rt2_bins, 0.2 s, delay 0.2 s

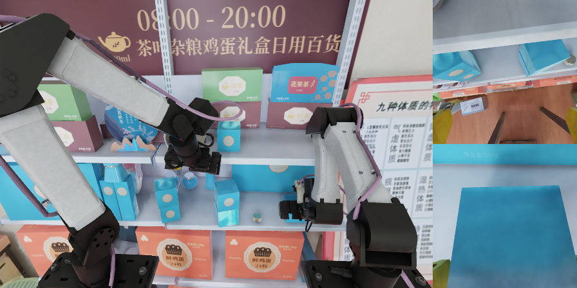R 378 -257 62, 74 3 -67, 4 -100 0, 94. L 281 96 312, 57 -3 -82, -11 -99 -4, 93. Camera -246 0 670, 88 6 -47, 5 -100 -2

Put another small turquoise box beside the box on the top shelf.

0 129 128 128 128 128 128 0 126 104 91 132 100 144 0
